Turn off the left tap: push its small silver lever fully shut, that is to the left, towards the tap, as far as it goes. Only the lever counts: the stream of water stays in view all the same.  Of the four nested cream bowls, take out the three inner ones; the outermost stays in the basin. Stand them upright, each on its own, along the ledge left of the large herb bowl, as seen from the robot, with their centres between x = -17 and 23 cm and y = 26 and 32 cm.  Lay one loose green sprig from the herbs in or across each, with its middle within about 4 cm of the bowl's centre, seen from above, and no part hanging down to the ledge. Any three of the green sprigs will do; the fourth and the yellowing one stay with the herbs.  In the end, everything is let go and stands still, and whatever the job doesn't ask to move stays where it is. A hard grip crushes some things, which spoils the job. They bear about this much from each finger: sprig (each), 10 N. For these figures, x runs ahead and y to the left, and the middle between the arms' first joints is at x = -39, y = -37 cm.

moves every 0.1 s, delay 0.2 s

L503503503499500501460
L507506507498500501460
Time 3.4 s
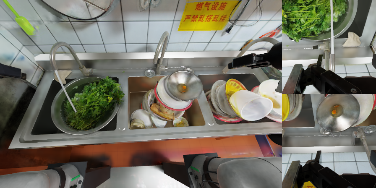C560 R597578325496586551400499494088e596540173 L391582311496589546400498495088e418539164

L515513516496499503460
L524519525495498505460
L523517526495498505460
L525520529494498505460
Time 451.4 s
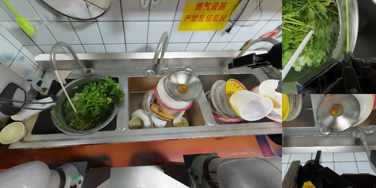C560 R597578325496586551400499494088e596540173 L374656310492600502423495436005e411512230

L502500501
hold
hold
hold
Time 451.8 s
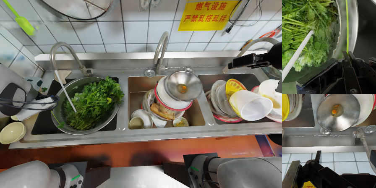C560 R597578325496586551400499494088e596540173 L374656310492600502423495437005e411512230

hold
L496500499
L494500497
L491500496
L490500495
L490500495
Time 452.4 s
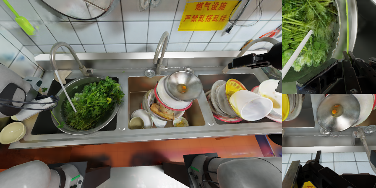C560 R597578325496586551400499494088e596540173 L373656309492600501423495436005e411512230

L489500495
L490500495
L493500496
L495500497
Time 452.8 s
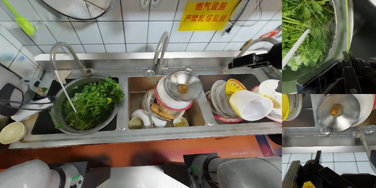C560 R597578325496586551400499494088e596540173 L371656309492600501423495436005e411512230

L497500498
L497500498
L497500498
L498500499
hold
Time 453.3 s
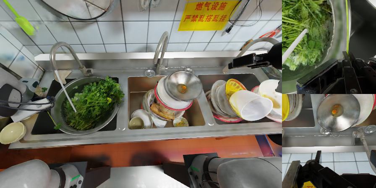C560 R597578325496586551400499494088e596540173 L370656308492600501423495436005e410512230

hold
L503500501
L503500501
L502500501
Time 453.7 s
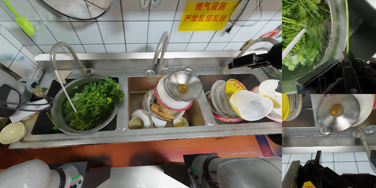C560 R597578325496586551400499494088e596540173 L369656307492600501423495436005e410512229

hold
hold
hold
L496500498
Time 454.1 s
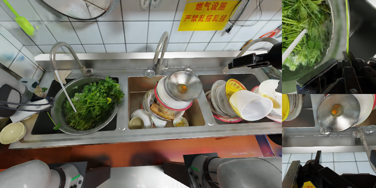C560 R597578325496586551400499494088e596540173 L370656308492600502423495437005e410512229

L493500497
L491500496
L490500495
L489500495
L489500495
L490500495
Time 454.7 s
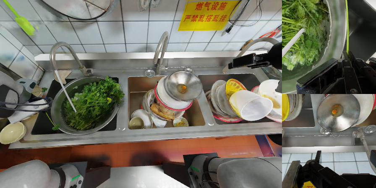C560 R597578325496586551400499494088e596540173 L368656307492600502423495436005e410512229

L492500496
L493500497
L495500497
L495500498
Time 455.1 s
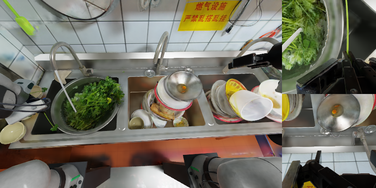C560 R597578325496586551400499494088e596540173 L366656306493600502423495436005e409512229

L495500498
L495500498
L495500498
L497500499
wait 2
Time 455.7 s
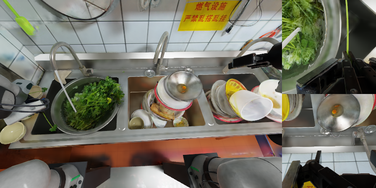C560 R597578325496586551400499494088e596540173 L365656305492600502423495436005e409512229

L502501501
L502501501
hold
hold
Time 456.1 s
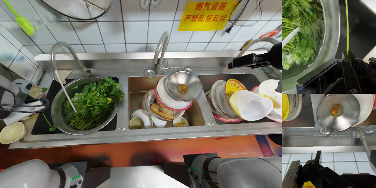C560 R597578325496586551400499494088e596540173 L365656305492600502423495437005e409512229

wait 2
L496501498
L493501497
L491500496
L490501495
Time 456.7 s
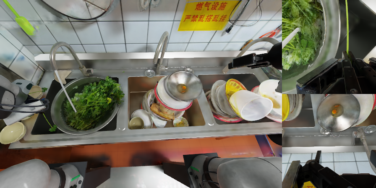C560 R597578325496586551400499494088e596540173 L365656305492600502423495436005e409512229

L489501495
L489501495
L490501495
L492501497
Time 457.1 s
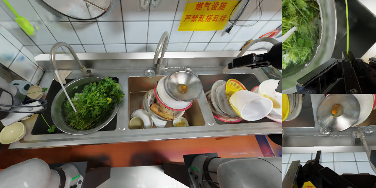C560 R597578325496586551400499494088e596540173 L363656304492600502423495436005e409512229

L495501498
L496501499
L497501499
L497501499
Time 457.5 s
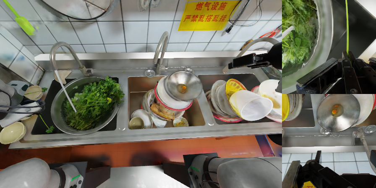C560 R597578325496586551400499494088e596540173 L361656303492600502423495436005e409512229

L498501499
hold
hold
L502501502
L502501502
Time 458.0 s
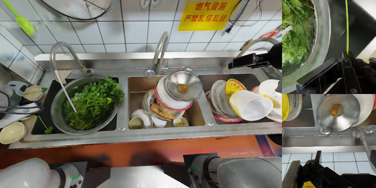C560 R597578325496586551400499494088e596540173 L360656303492600502423495436005e409512229

L502501502
hold
hold
hold
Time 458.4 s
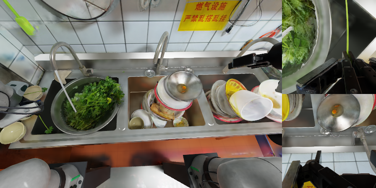C560 R597578325496586551400499494088e596540173 L361656303492600502423495437005e409512229

hold
L496501499
L493501497
L491501496
L489501496
L489501495
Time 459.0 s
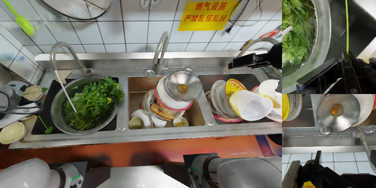C560 R597578325496586551400499494088e596540173 L360656302492600502423495436005e408512228

L488501495
L489501496
L491501497
L492501498
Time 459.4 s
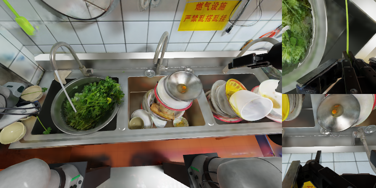C560 R597578325496586551400499494088e596540173 L358656301492600502423495436005e408512228

L493501499
L494501499
L494501499
L494501499
L494501499
L496500500
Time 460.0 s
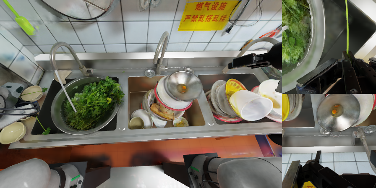C560 R597578325496586551400499494088e596540173 L357657301492600502423495436005e408512228

L498500501
L500500502
L501500502
L502500501
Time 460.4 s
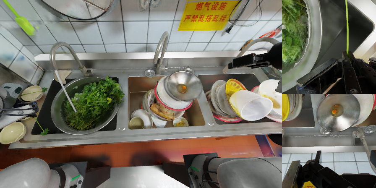C560 R597578325496586551400499494088e596540173 L355657300492600502423495436005e407512229

hold
hold
hold
hold
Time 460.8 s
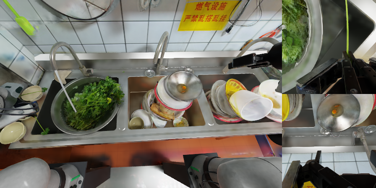C560 R597578325496586551400499494088e596540173 L356657301492600502423495437005e407512229

L497499498
L494499496
L492499495
L490499494
L490499494
L489500494
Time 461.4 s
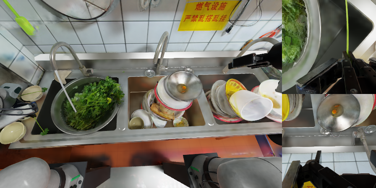C560 R597578325496586551400499494088e596540173 L354657300492600501423495436005e407512229

L490500495
L493500496
L495500498
L497500499
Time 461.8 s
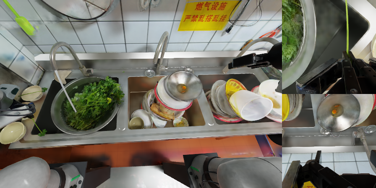C560 R597578325496586551400499494088e596540173 L352657299492600501423495436005e407512229

L497500499
L497500499
L498500499
hold
hold
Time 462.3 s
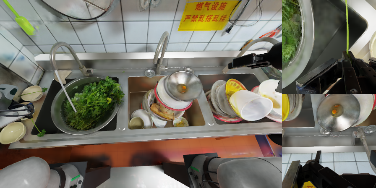C560 R597578325496586551400499494088e596540173 L351657298492600502423495436005e407512229

L502500502
L502500502
L502500502
L501500501
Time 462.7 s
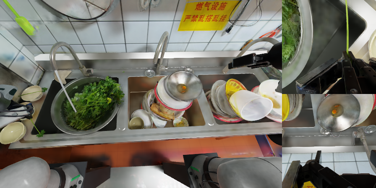C560 R597578325496586551400499494088e596540173 L351657298492600502423495437005e406512229

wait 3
L496500497
L494500496
L491500494
L490500494
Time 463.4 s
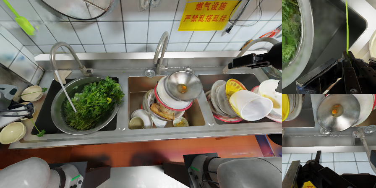C560 R597578325496586551400499494088e596540173 L351657298492600502423495436005e406512229

L490500494
L490500494
L491500494
L493500495
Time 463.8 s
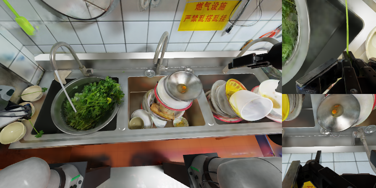C560 R597578325496586551400499494088e596540173 L349657297492600502423495436005e406512229

L495500496
L496500497
L496500497
L496500497
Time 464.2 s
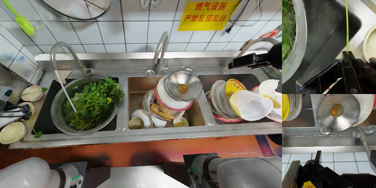C560 R597578325496586551400499494088e596540173 L348657296492600502423495436005e405512229

L497500498
hold
hold
L502500502
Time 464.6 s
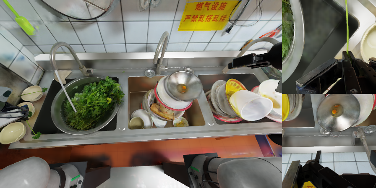C560 R597578325496586551400499494088e596540173 L346657295492600502423495436005e405512229

L502500502
hold
hold
hold
